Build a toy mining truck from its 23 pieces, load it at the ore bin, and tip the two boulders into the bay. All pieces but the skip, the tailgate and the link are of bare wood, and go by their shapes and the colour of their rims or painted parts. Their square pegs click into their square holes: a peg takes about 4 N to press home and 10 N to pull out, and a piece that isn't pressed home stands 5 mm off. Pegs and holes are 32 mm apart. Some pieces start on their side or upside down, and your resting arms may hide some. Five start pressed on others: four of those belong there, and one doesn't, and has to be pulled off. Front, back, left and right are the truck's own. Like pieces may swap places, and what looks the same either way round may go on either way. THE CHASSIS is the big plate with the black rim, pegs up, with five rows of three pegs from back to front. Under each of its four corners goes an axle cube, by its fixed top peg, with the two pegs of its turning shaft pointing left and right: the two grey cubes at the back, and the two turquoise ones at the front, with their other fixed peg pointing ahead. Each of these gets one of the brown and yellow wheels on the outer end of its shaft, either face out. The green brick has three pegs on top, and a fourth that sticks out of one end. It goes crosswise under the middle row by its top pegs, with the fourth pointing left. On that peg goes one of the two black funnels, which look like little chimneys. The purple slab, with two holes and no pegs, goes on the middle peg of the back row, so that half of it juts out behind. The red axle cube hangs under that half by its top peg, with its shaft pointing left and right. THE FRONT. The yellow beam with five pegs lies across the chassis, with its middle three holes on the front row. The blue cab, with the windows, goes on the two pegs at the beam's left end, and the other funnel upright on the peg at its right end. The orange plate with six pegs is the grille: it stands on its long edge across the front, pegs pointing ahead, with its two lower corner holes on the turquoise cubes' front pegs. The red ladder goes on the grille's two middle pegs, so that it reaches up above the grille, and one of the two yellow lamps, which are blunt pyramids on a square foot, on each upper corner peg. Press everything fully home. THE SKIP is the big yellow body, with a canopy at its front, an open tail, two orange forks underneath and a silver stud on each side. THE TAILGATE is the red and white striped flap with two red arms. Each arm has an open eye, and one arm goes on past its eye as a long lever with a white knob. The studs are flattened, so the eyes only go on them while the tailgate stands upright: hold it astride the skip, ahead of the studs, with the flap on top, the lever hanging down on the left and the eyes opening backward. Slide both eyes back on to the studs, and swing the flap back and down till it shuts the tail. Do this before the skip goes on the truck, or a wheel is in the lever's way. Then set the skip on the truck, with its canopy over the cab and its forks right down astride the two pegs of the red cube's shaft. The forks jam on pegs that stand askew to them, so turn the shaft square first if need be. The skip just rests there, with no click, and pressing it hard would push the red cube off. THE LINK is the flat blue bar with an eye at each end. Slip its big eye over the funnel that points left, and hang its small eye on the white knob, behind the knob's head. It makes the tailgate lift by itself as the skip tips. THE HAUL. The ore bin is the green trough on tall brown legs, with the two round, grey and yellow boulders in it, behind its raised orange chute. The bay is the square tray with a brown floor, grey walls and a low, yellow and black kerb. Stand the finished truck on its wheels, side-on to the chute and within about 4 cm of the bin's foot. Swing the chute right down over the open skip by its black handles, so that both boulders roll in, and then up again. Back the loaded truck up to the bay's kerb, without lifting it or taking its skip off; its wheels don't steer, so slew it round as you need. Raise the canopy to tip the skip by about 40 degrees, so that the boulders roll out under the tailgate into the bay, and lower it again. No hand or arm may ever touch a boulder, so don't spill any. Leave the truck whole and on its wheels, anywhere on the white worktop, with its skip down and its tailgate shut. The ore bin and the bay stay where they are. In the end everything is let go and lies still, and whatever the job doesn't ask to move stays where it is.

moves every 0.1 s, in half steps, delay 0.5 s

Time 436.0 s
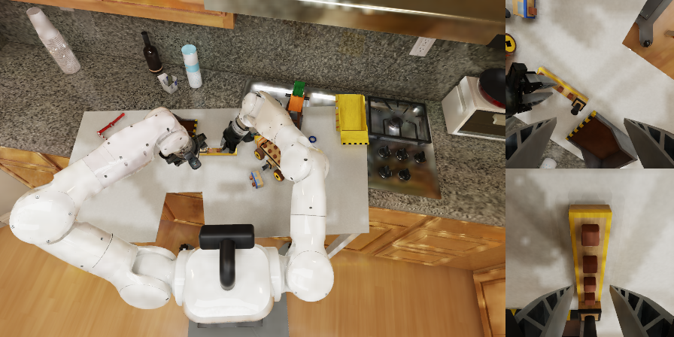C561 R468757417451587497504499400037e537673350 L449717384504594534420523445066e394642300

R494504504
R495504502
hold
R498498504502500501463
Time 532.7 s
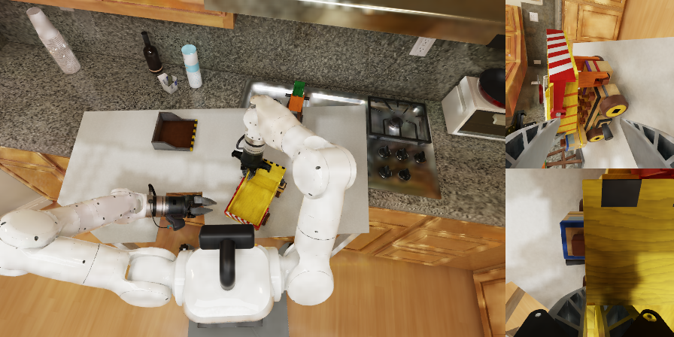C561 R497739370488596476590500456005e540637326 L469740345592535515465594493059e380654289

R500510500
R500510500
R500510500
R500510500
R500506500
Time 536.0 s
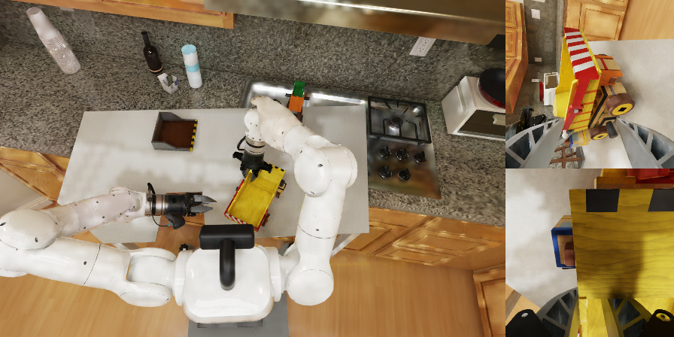C561 R499738371489596474590499456017e542638327 L469734346592535516466593489046e384649287

R558490513512516493500 L530472526483488503500
R574488517516520490500 L538468528480488504500
R545492509508512493500 L524484514487492503500
R543494508507512495500 L523490516487492503500
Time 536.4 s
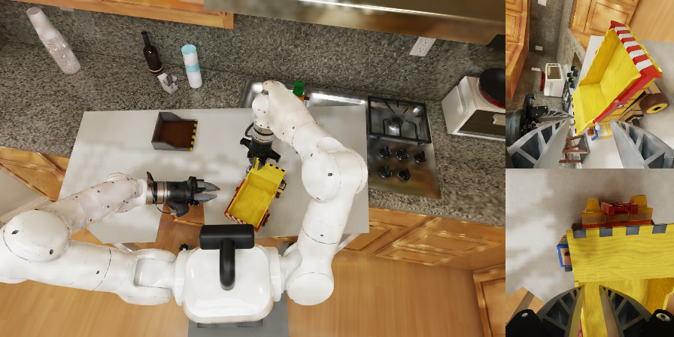C561 R505727376489598481587500450017e545634322 L474719350591538518466591477039e399635282

R557492515512516495500 L531488528483488503500
R572486517514518494500e501482462 L539488530480488504500e581482511
R543492508509512495500e490486475 L524494519487492503500e533494501
R545492509509512495500 L525496517490492502500
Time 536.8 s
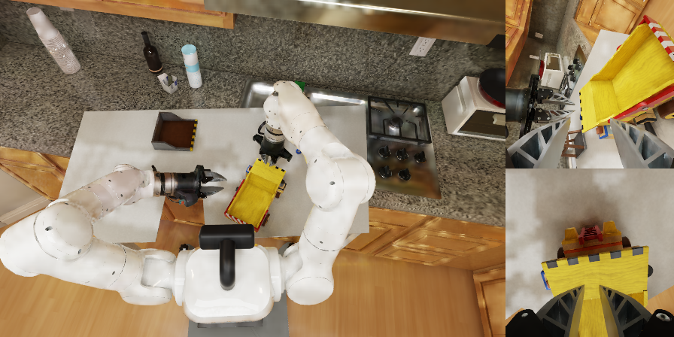C561 R516725379493599490581500441017e546630315 L480713355589541521468588465039e413627284

R558490513513516495500 L532492529484486501500
R572486517516518495500 L539496530481486502500e517498502
R545492509509512495500 L525494517490494502500
R545494509508512497500 L526498520490492502500
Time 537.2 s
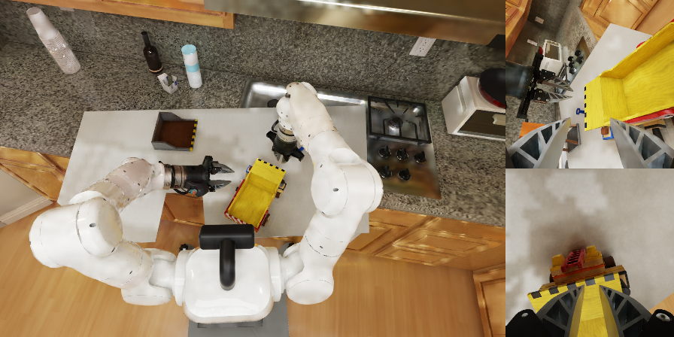C561 R527723382496600498575502433017e547628311 L486710360586545524471582452039e427623286

R557490515513516497500 L534500530484486501500e533498510
R572486517515520496500 L540504531481486502500e517500511
R544492510510512498500 L527500518491492500500
R544492510510512498500e497494483 L526502520491492500500
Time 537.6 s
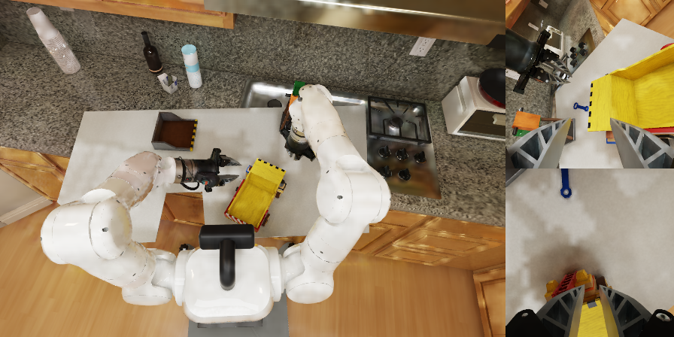C561 R539722385499600507568505426017e549626306 L492709366584547527476576440039e431623286

R557490515515516496500e499494479 L532506529484486501500e475504519
R573486516518518495500 L542506532482486500500e466506523
R543492508510512498500 L532496520490492497500
R545492509511514501500 L531502522489490499500
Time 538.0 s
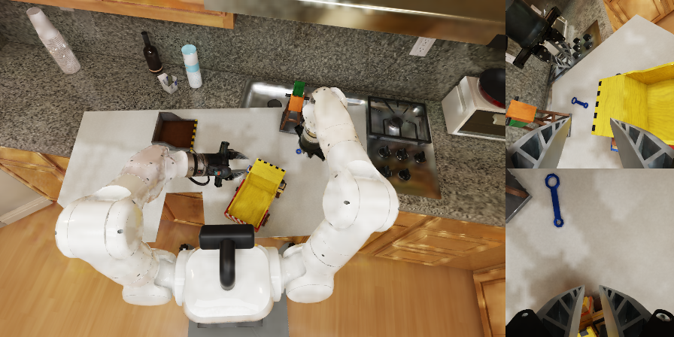C561 R550720387503599515560510420017e552626302 L498709371581550530482570431039e436623288

R559490516516518499500 L539506535485482499500
R564490514517518497500 L544508533484484501500
R530494506509510500500 L547508536482482500500e512508535
R507496499 L554508544479478497500e515510541
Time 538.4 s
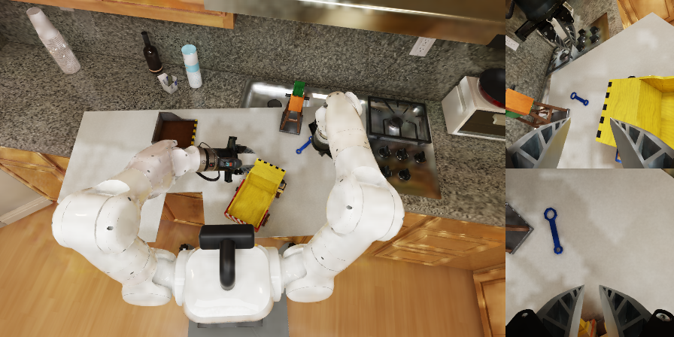C561 R561719390507597524552517416017e553625298 L504710377578553532489562422039e433623291

L545506531486486497500
L542510532487484498500
L548512544481478497500
L544510533486484497500
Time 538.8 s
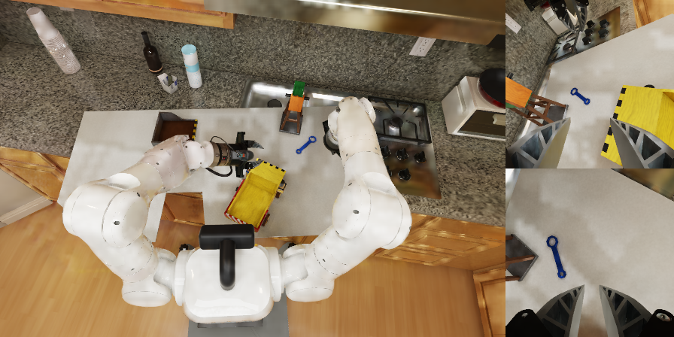C561 R571717393510594532543525413017e555625296 L511711383574557536500553415039e436624295

L543510535488484496500
L547518541484476497500
L541514534486482497500
L543514535488484496500
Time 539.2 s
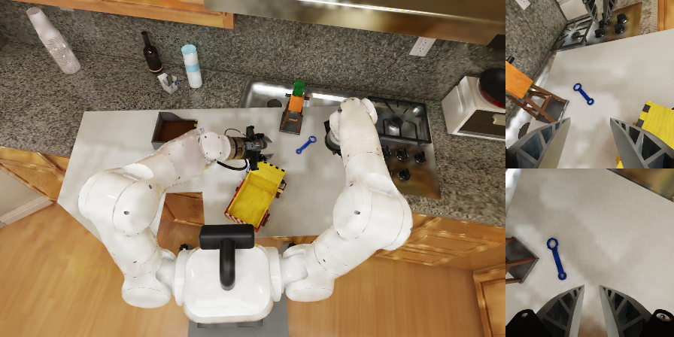C561 R572717393510594532542525413017e555625295 L520714391570560539514541410039e440626302

L548522544485478495500
L544522533487482496500
L541524534488482496500
L543532539488476496500e521538548
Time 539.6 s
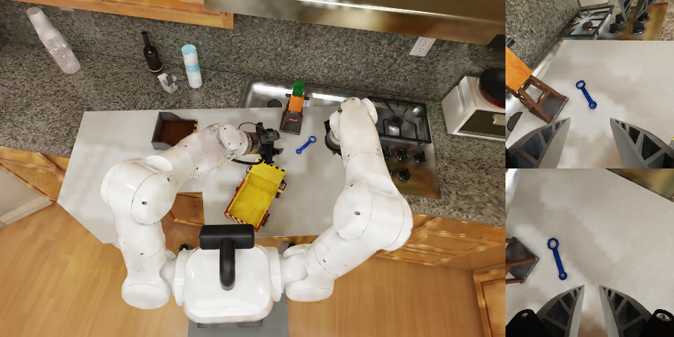C561 R572717393510594532542526413017e555625295 L529717398565563541529530409039e446629309

L542532532488480496500e514540549
L541536529487482494500
L541544534490480493500
L540554531489480495500
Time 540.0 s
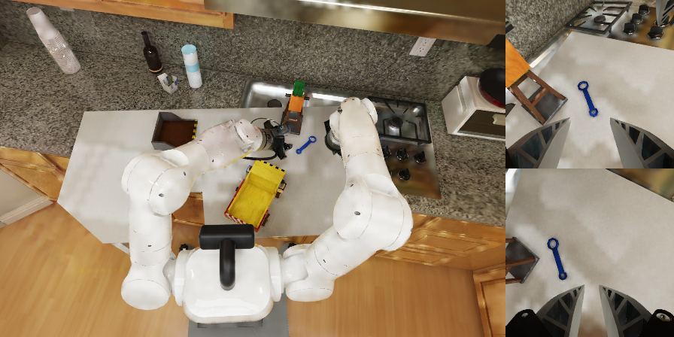C561 R572717393510594532542526413017e555625295 L537722405561566544542520412039e452635316

L533558528489482495500e515560547
L528560525491484496500e505564549
L527562518491486496500
L521540512495490497500
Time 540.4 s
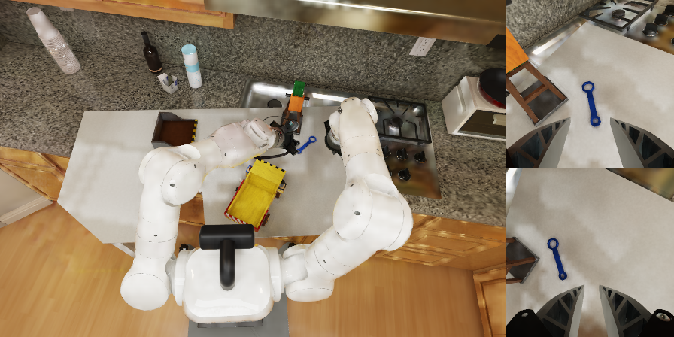C561 R572717393510594532542526413017e555625295 L544729412556568547556511418039e456643324

L512534508
L505534509501496498500e488536525
L503538504e484538528
L508530497496498498500
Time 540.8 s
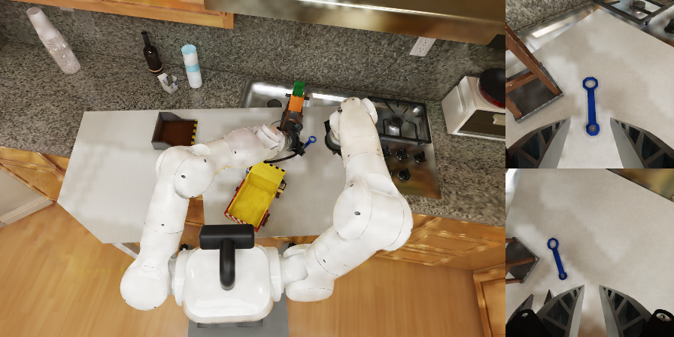C561 R572717393510594532542526413017e555625295 L550742417552570549567503425039e460653333

L507520499
L503514504
L503516504501498498500e488524514
L503514504e485526517
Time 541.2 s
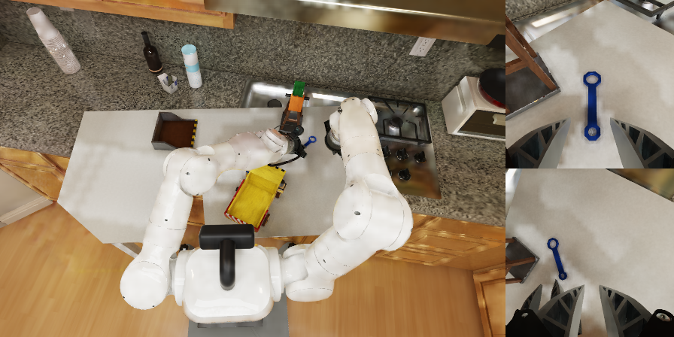C561 R572717393510594532542526413017e555625295 L552750419550570550570502428039e462660337

L504514500
L504514500498498499500
L501508503
hold
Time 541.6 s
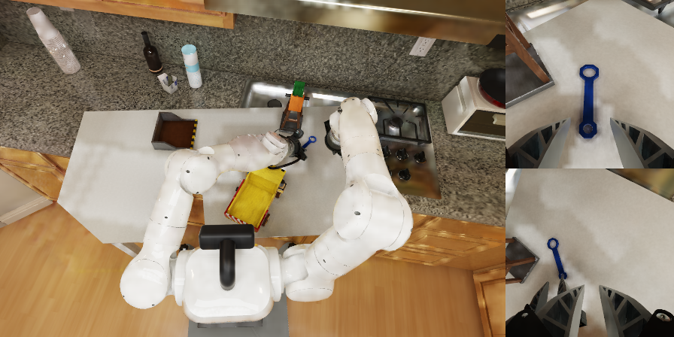C561 R572717393510594532542526413017e555625295 L553754419550571550570500429039e461664339

Le493510505
Le493510505
hold
hold
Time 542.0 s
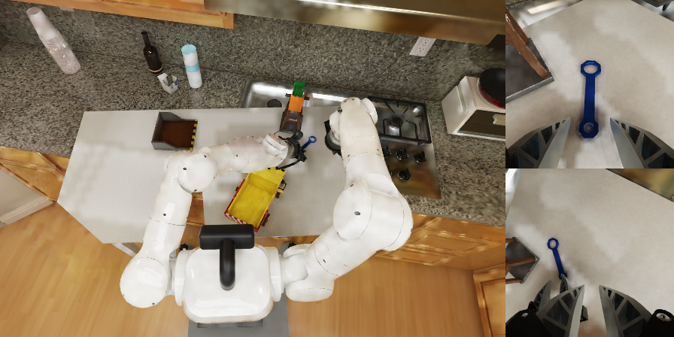C561 R572717393510594532542526413017e555625295 L553757419550571550571499430039e459668341

hold
hold
L505512512502502501500
L511524519
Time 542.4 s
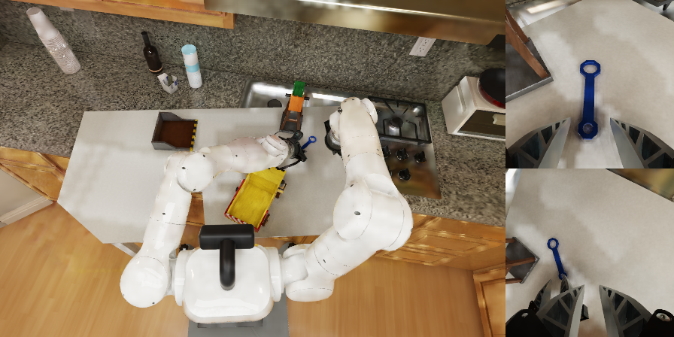C561 R572717393510594532542526413017e555625295 L553757419550571550571499430039e459669342

L507522512
L508518511
L511520510e502536510
L510526507e499540511
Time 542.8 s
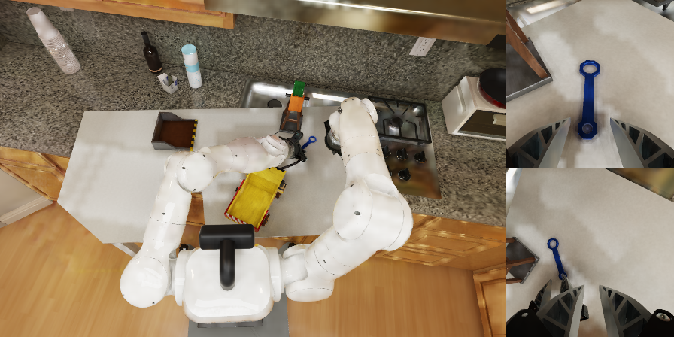C561 R572717393510594532542526413017e555625295 L554757420550570550571499430039e459670342

L509526500
L507518499
L508516497
L507516499
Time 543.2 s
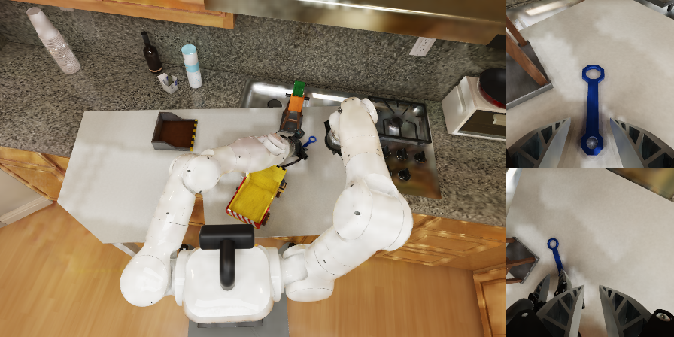C561 R572717393510594532542526413017e555625295 L555759423551570551571500430039e461673342

L507520499e499528506
L507522499e497532505
L504520496
L502504501
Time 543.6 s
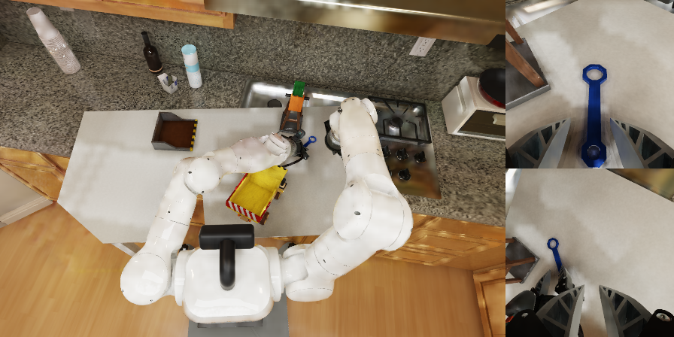C561 R572717393510594532542526413017e555625295 L557762425550570551571500430039e462679344

L501502498500502500461
L501502498500502500461
L500502500500502500476
L498502499500500500487
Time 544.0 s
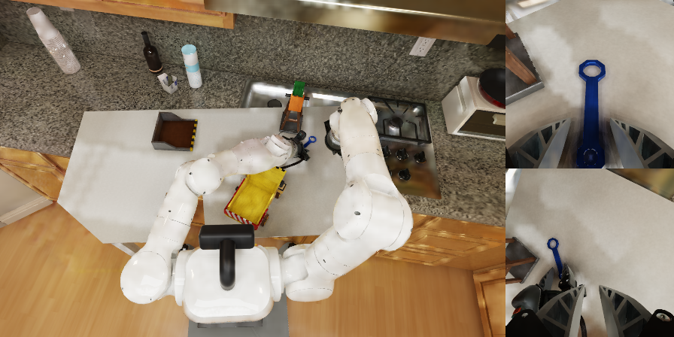C561 R572717393510594532542526413017e555625295 L558765425550570550571500429039e462683344

L498502499500500500487
L498500499500500500487
hold
hold
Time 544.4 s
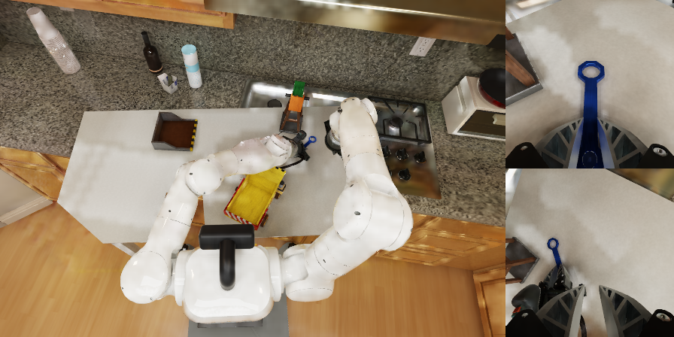C561 R572717393510594532542526413017e555625295 L559765425551570550570500429014e462684344

hold
hold
L500456500
L500410500
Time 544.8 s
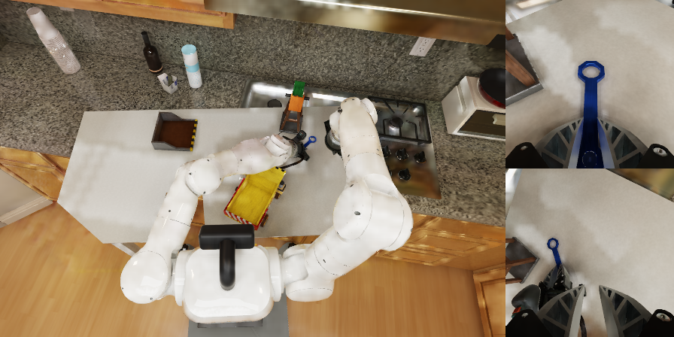C561 R572717393510594532542526413017e555625295 L558765425551570550570500429014e462683344

L498378504504504504490
L493376501507506508490
L485382495509512513490e478438487
L475384492512516517490e475440483
L465392489513518520490
L460400487514522525490
L453418486514522527490
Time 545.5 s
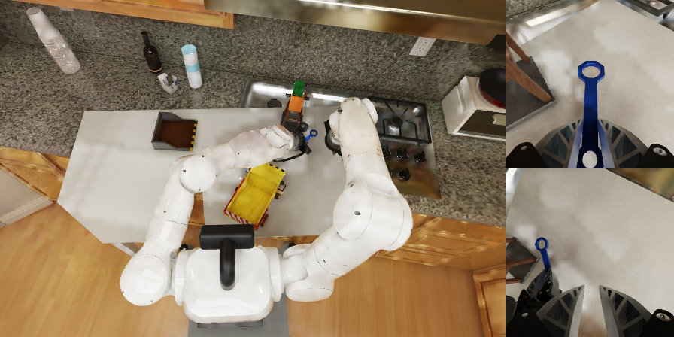C561 R572717393510594532542526413017e555625295 L557749425549572549569503428014e460674343

L451428487514522527490
L447440485514524527490
L447446485512524526490
L447454485512522526490
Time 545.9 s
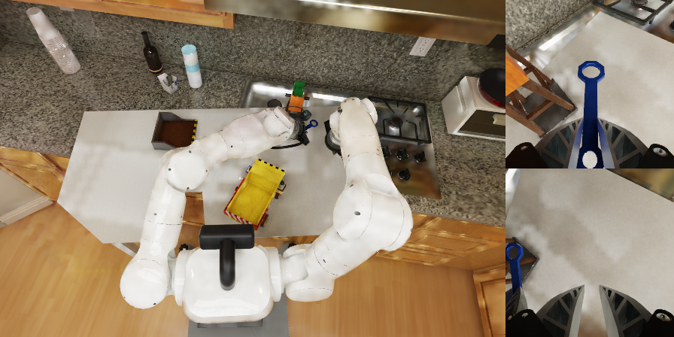C561 R572717393510594532542526413017e555625295 L550728423545575549558517421014e456661339

L447458485512522526490e494452457
L448462483509524527490e497454456
L444464488510524529490
L446468487509526527490
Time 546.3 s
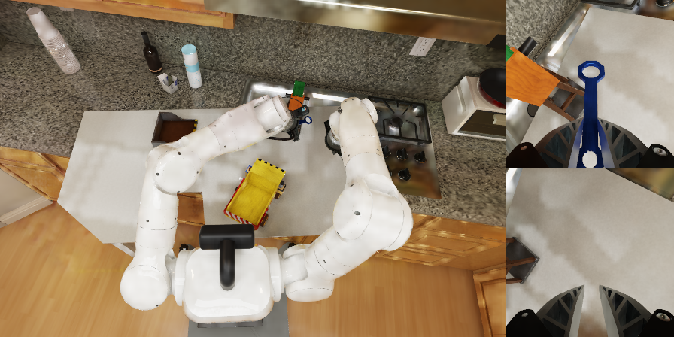C561 R572717393510594532542526413017e555625295 L540715419538579549538534414014e452650333

L445470484507526526490
L445472484507526526490
L448472483507526526490
L445474484507526526490
